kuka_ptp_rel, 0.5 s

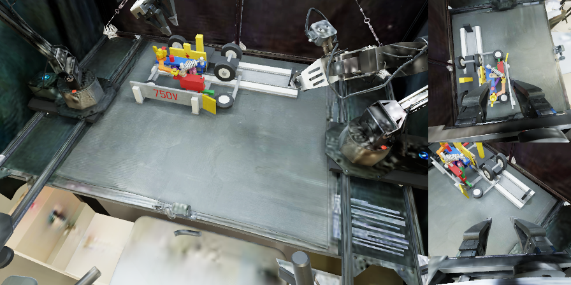R joints 23 -46 52 -45 70 80, 55 -243 210, 50 49 -71, 70 -71 1, 44. L joints 27 -23 21 -17 61 33, 105 141 284, 0 -57 -82, -100 5 -3, 41. Camera -563 -161 708, 57 15 -81, 25 -97 -1

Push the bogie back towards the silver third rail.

R: GRIP(44.2)
L: PTP_REL {A1 -20.90, A2 -16.29, A3 2.38, A4 12.80, A5 3.44, A6 -26.40}
L: GRIP(42.2)
